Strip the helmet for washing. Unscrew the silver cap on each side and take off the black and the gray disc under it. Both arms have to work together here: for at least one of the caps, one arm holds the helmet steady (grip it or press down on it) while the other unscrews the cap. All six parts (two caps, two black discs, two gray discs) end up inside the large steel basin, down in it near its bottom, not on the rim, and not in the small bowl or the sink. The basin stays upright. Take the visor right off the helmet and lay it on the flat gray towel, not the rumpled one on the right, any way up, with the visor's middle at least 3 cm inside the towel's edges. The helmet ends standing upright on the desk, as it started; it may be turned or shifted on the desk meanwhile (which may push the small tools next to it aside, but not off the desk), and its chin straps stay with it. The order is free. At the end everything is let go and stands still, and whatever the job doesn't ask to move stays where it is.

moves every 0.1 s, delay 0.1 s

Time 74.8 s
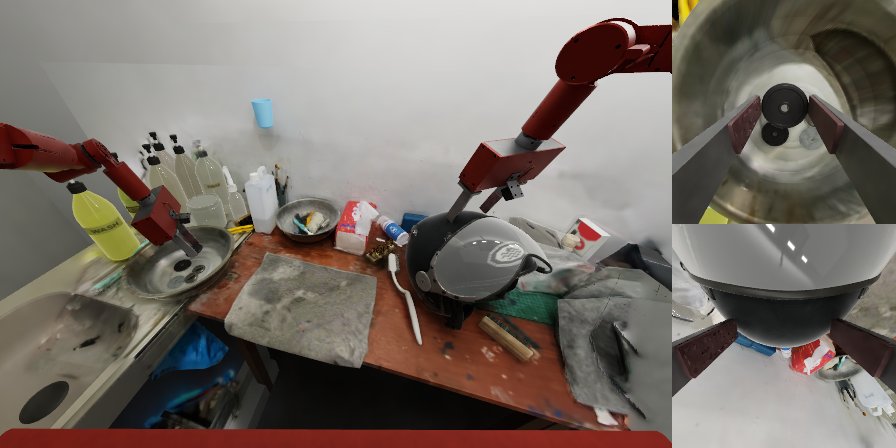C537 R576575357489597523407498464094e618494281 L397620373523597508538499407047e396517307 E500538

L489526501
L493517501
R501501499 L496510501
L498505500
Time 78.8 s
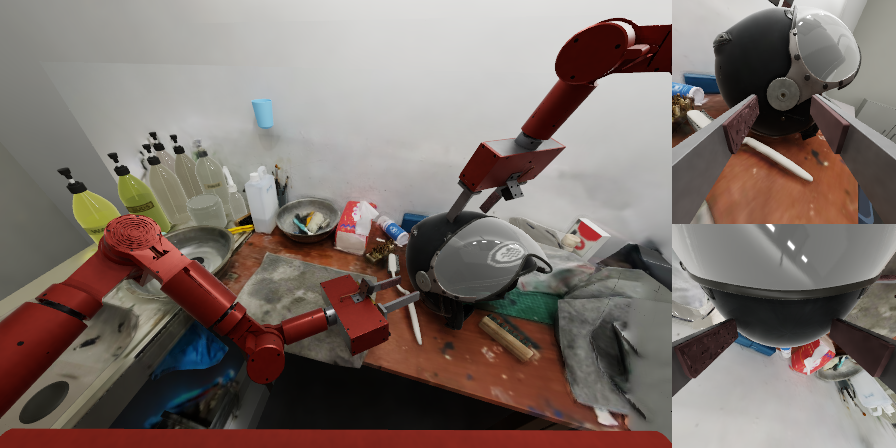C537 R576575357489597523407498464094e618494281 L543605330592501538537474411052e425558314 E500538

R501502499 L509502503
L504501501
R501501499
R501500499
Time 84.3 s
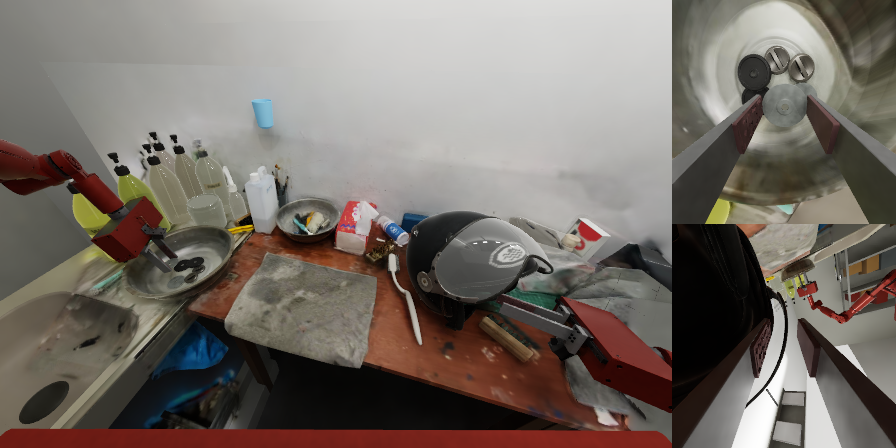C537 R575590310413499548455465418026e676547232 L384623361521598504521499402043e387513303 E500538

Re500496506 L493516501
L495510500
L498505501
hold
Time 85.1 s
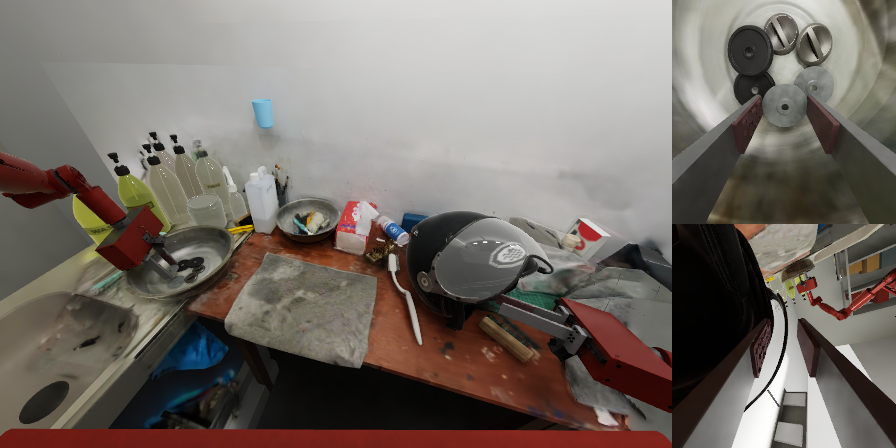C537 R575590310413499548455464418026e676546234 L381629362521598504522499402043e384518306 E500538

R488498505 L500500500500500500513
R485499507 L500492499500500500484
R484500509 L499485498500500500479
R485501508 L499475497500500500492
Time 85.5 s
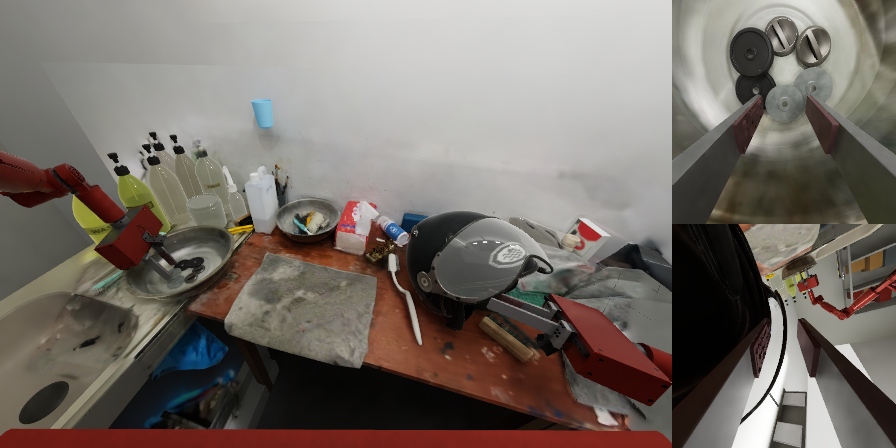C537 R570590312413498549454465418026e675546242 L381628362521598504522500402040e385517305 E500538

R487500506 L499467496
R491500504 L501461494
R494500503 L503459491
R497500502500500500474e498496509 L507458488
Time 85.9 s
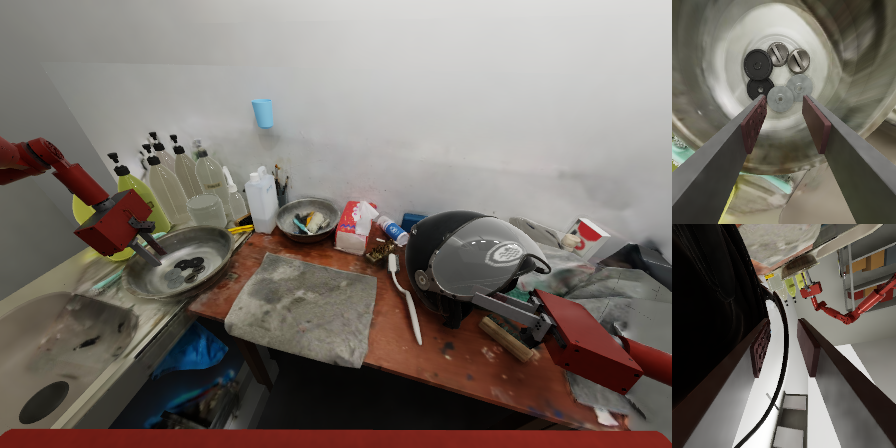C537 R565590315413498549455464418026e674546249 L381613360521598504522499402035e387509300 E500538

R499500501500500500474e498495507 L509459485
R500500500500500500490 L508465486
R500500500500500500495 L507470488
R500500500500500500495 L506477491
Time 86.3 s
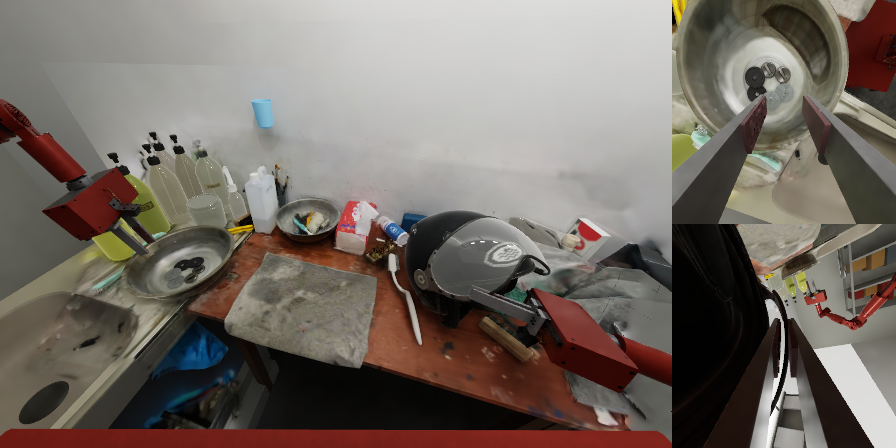C537 R565590315413498549455464418006e674545251 L384597354521598504521500402035e390499292 E500538

R500500500500500500495 L504483493
L503489495
L502493497
L500496498
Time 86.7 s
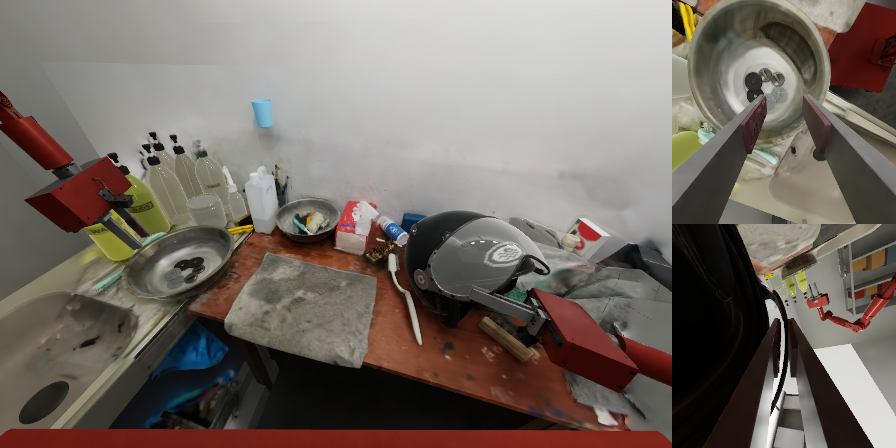C537 R565590315413498549455464418005e674545251 L386591351521598504521500402035e393495289 E500538

hold
hold
hold
R500497500
R500495500
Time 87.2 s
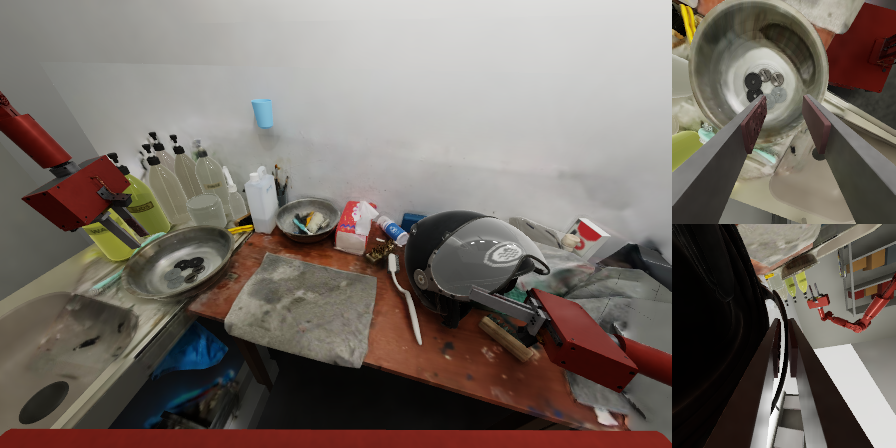C537 R565590315413498549455464419005e674545251 L386590351521598504521500402035e393494288 E500538

R500493500
R500492500
R500492499
R499491499
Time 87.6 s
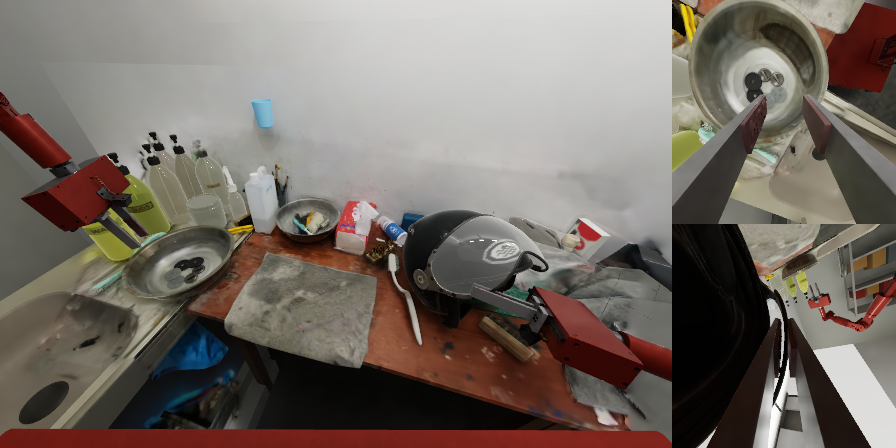C537 R565588316413499550454462420005e674544249 L386590351521598504521500402035e393494288 E500538

R499491500
R500491500503500499496e499493499
R500490500503500499496e499492498
R499487500503500499496
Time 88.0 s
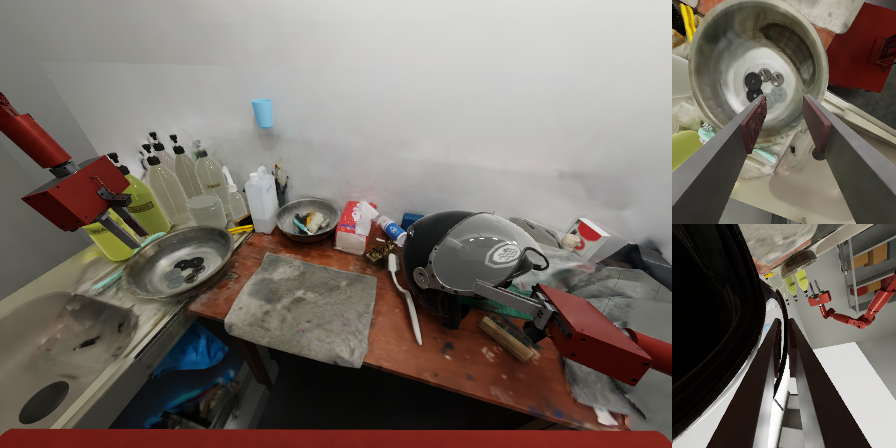C537 R565585316413499550454460420005e674542247 L386590351521598504521500402035e393494288 E500538

R500487500504500498496
R500487500504500498495
R500492500503500499495
R500497500
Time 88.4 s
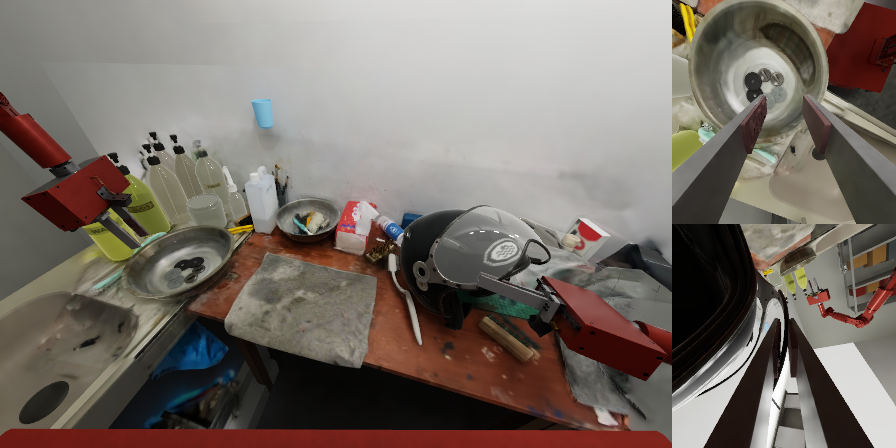C537 R565580315413499550454464419004e675541243 L386590351521598504521500402035e393494288 E500538

hold
hold
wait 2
R501491497499499498498
R503481495497499496498
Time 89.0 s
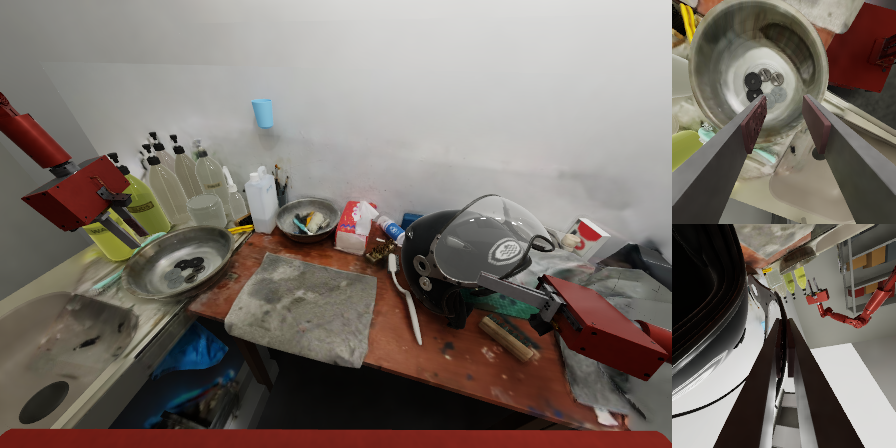C537 R565579315413499549454463419003e673537243 L386590351521598504522500402035e393494288 E500538

R504465494497499494498
R505457493494499492498
R502456498487500488498e425368502 Le499485505
R495452502481501487498e404387481 Le500488504
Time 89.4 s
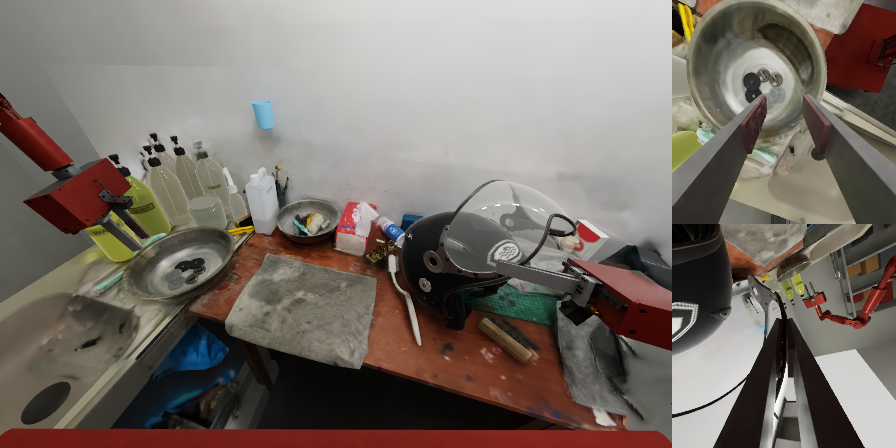C538 R561568315412512547453458423003e654510242 L382593353521598504521499402035e388496291 E500538

R489455507479500485498
R486457509479499484498 L500504500
R478468511479501485498 L500505500
R470477512478503487498e423484505 L501504500
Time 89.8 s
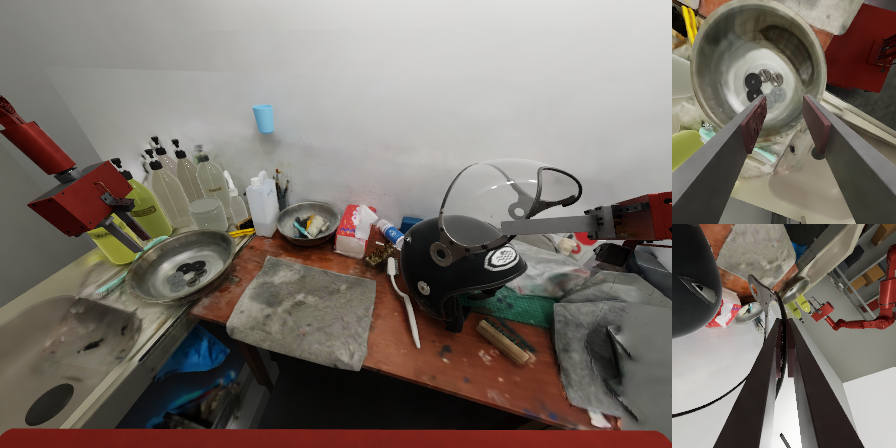C537 R561546317418543537443444440003e616474235 L387589351521598504522499402035e393491289 E500538

R459494513480507492498e440493509 L500502500
R450506516485510495498
R447513516486511497498
R448517515486510497498e463503513
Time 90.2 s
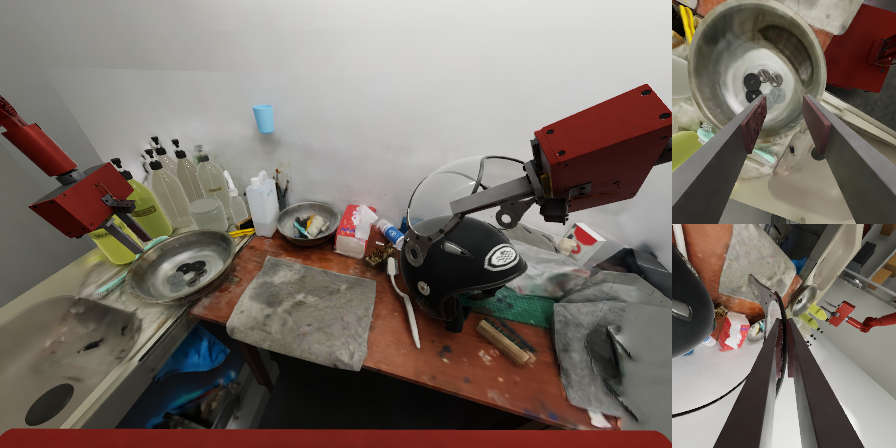C537 R543544323428562531431437465003e588472238 L387590351521598504522499402035e393491290 E500538

R449518514486510497498e471504515
R448517515487510497498
R447518515486510496498
R448519515486510496498e489505528
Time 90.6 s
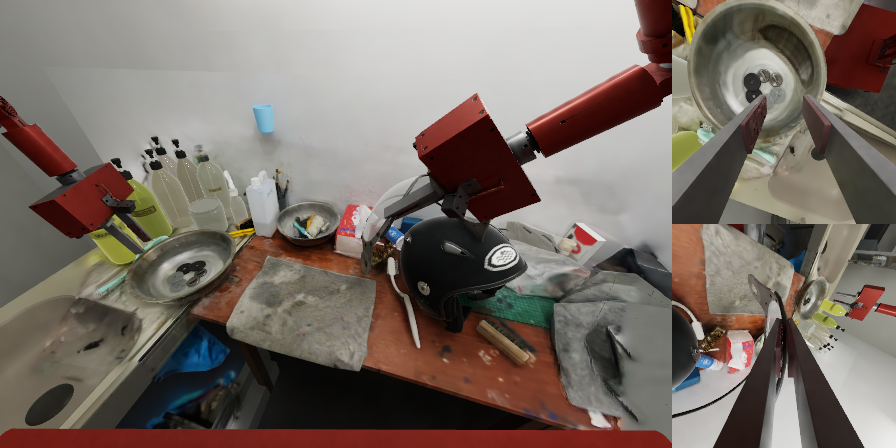C537 R520552330436571528425435491003e573476245 L387590351521598504522499402035e393491290 E500538

R449519515487510497498e500504536
R448518514487510498498
R451522514485511497498
R453528514484511496498e498523561
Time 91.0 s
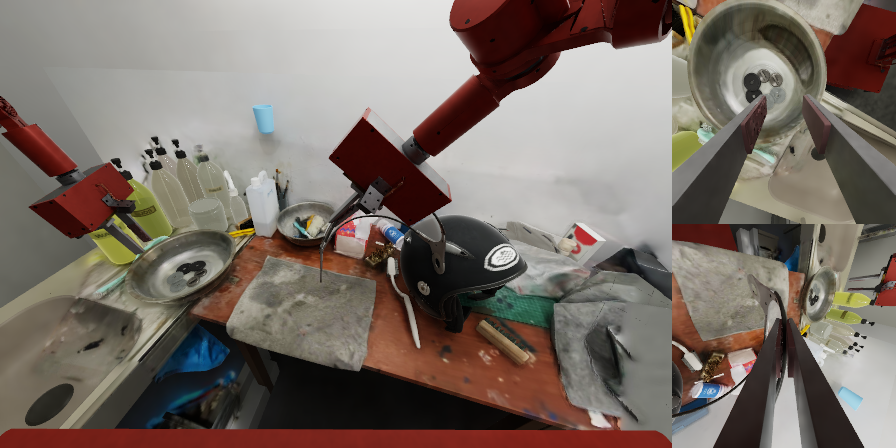C537 R498560336443580522423440519003e569481261 L387590351521598504522499402035e393491290 E500538

R458536513488508498498
R463542511491506499498
R474549507492503500498
R482553506496500500498
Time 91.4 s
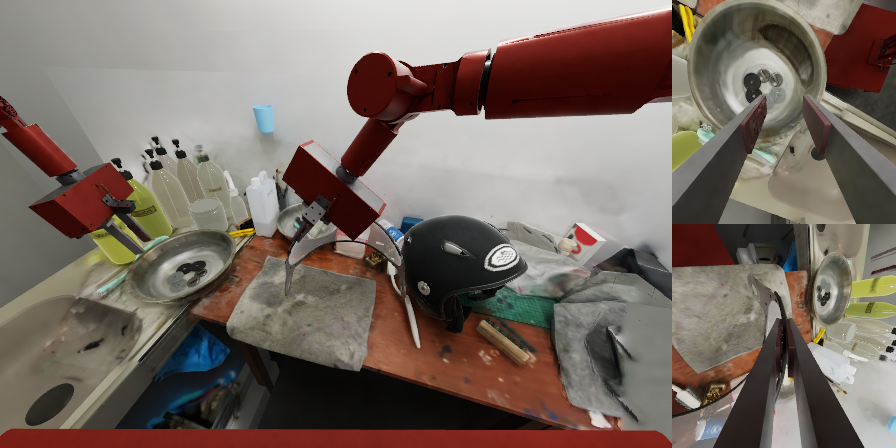C537 R482574341448584515424447538003e567493282 L387590351521598504522499402035e393491290 E500538

R489551503497500500498
R494547501497500501498
R497539502497500501498
R498533502
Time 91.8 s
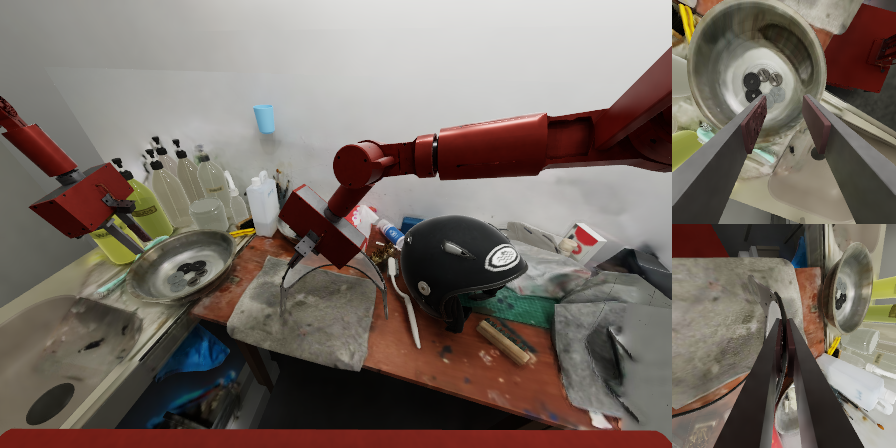C537 R476597342448585510424449541003e567507296 L387590351521598504522499402035e393491290 E500538

R498525501498500500498
R498519500
R498512501
R499508501
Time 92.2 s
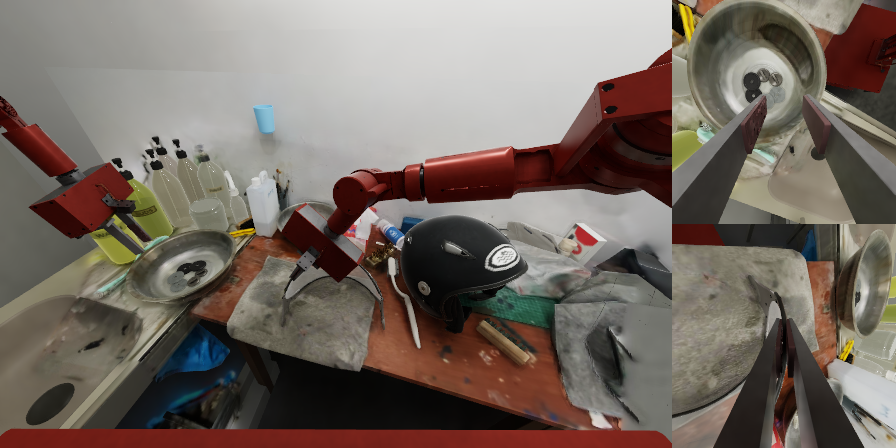C537 R476608343448585508424450542003e567514301 L387590351521598504522499402035e393491290 E500538

R500504500
Re504502505
Re504502504
hold
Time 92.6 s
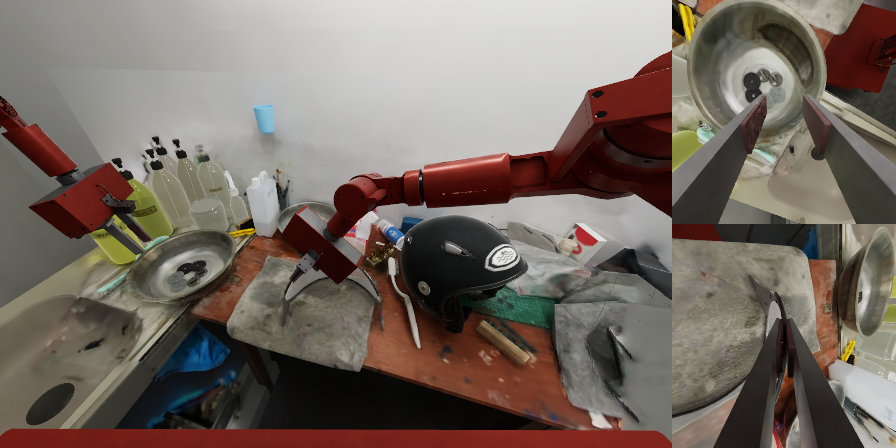C537 R476609343448585508424449541003e567516302 L387590351521598504522499402035e393491290 E500538

R500499500499501500528
R500499500499501500528
R499500500500500500515
hold
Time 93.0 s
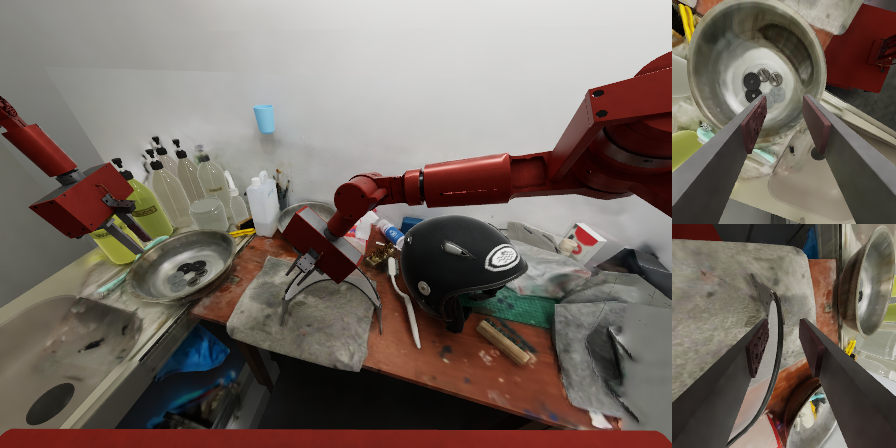C537 R476609343448585508425450542030e568516302 L387590351521598504522499402035e393491290 E500538

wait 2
R504493500
R508487499
R514478498
R517471498
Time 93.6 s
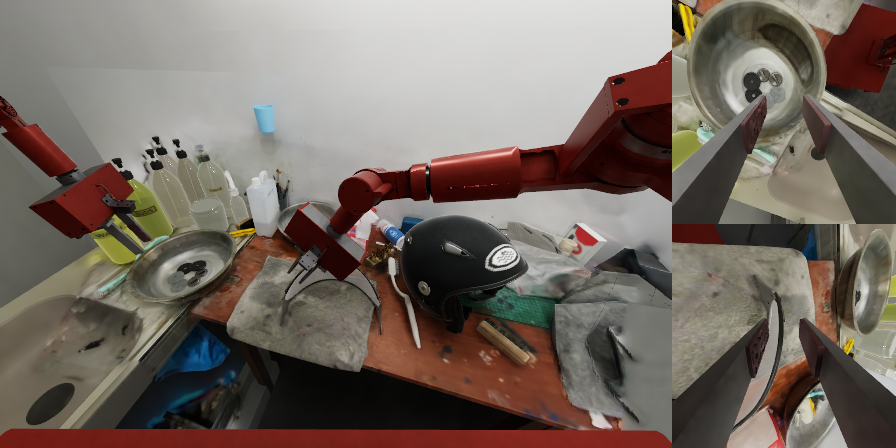C537 R478605343448585508424450542030e571513302 L387590351521598504522499402035e393491290 E500538

R520467495500500501505e527479495
R524465492500500501505e531477493
R525466488
R525467485
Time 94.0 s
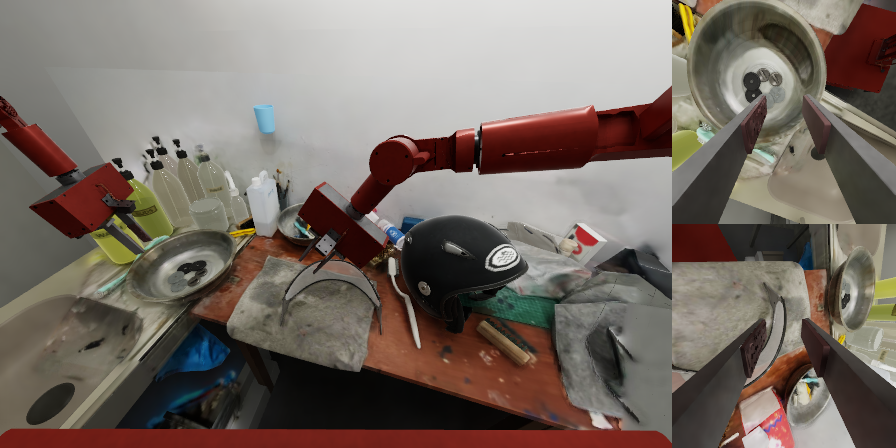C537 R487592340447585507424449541034e581504299 L387590351521598504522499402035e394491290 E500538

R525468484
R525469484
R522473485
R519476487
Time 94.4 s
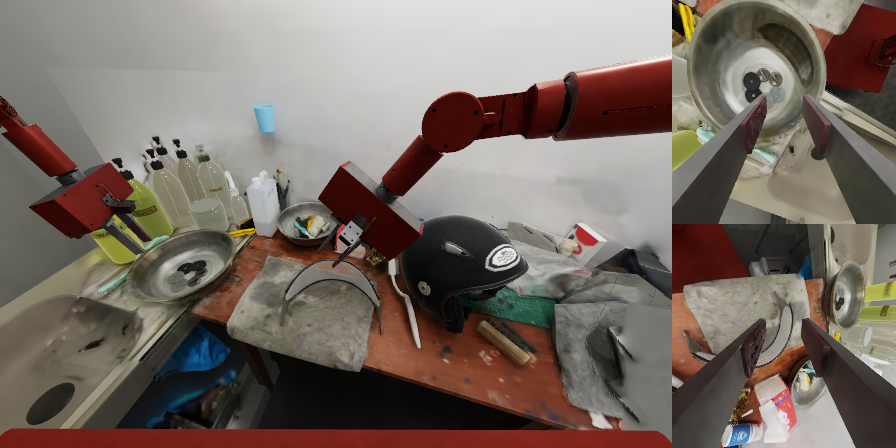C537 R498579332447585507424449541034e593494291 L387590351521598504522499402035e394491290 E500538

R514482491500500500505
R511486493500500500505
R507490495
R504493497
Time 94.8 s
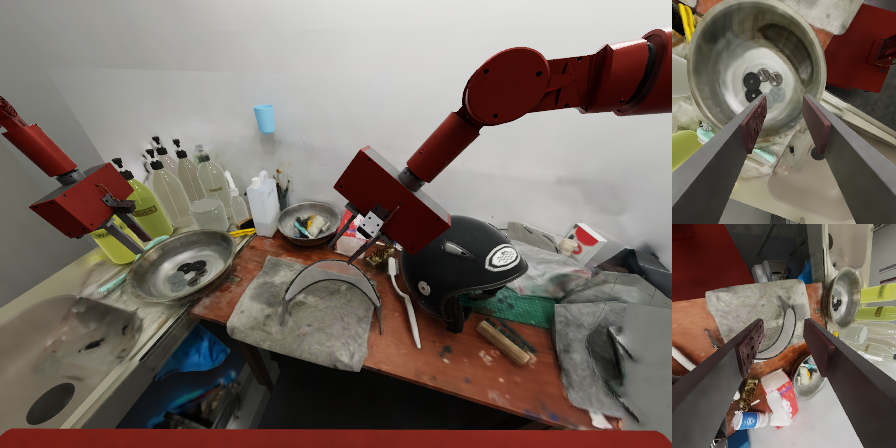C537 R504572328447585507424449541039e599490286 L387590351521598504522499402035e394491290 E500538

R502497498
hold
hold
hold
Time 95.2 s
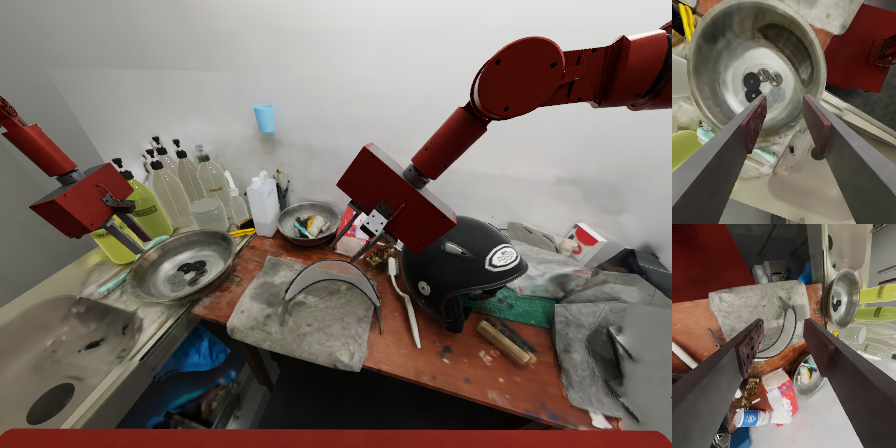C537 R505571328448585507424449541039e600489285 L387590351521598504522499402035e394491290 E500538

hold
hold
hold
hold
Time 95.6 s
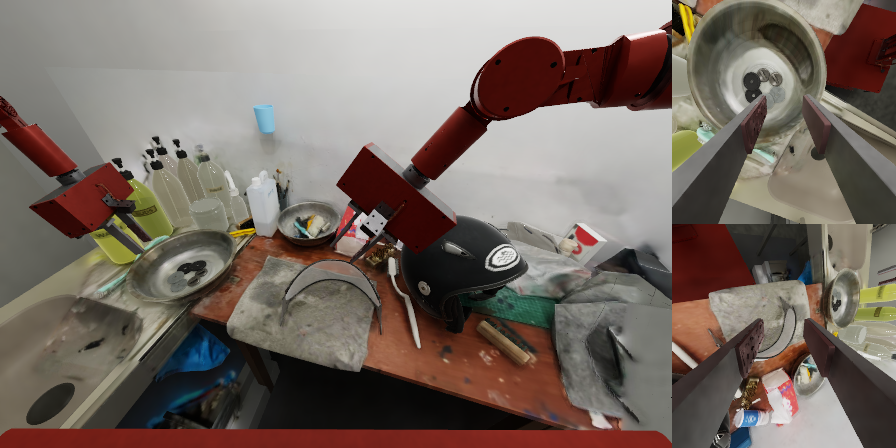C537 R505571328448585507424449541039e600489285 L387590351521598504522499402035e394491290 E500538

hold
hold
hold
hold
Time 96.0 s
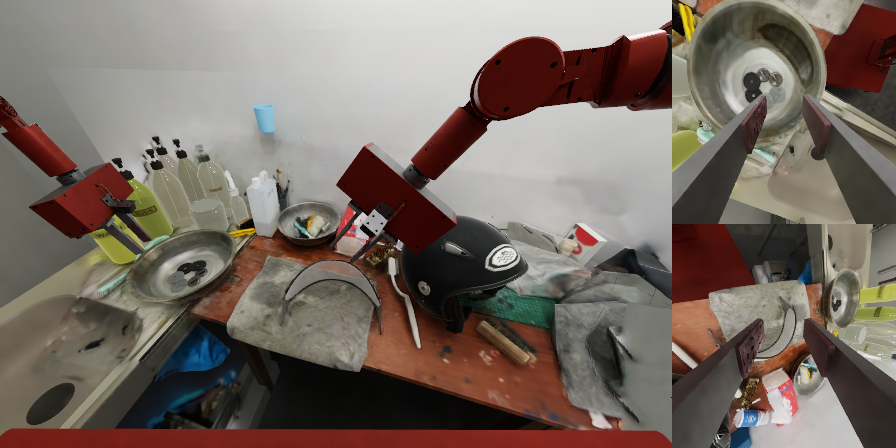C537 R505571328448585507424449541039e600489285 L387590351521598504522499402035e394491290 E500538

hold
hold
hold
hold
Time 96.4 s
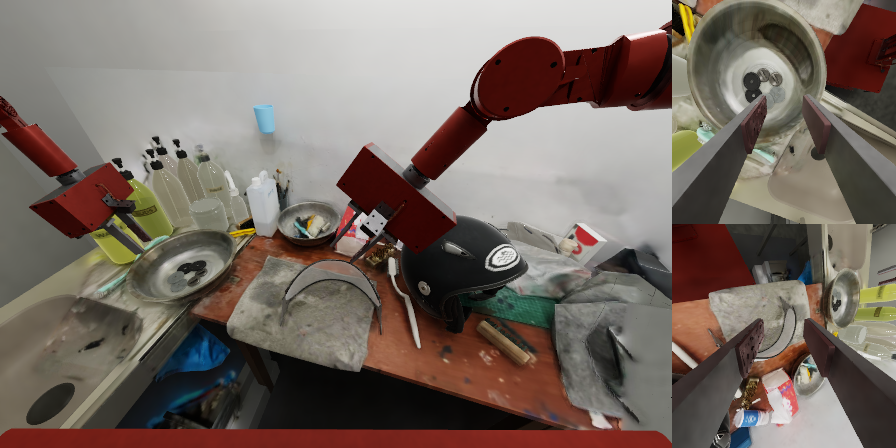C537 R505571328448585507424449541039e600489285 L387590351521598504522499402035e394491290 E500538

done
